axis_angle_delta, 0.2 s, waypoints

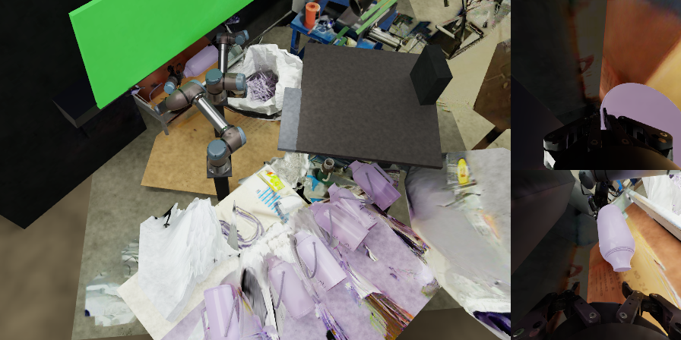R -309 610 203, 5 89 -45, 39 -43 -81, 87. L -44 873 195, -96 -6 -26, 26 -23 -94, 8. Camera 122 -1442 2481, 4 45 -89, 100 -8 1

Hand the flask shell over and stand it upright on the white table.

right rotation: -0.18 -0.28 -0.94 0.1; gripper: 8.8
left position: -4.2 -1.8 6.4; rotation: 0.70 0.69 -0.19 11.4; gripper: 0.0
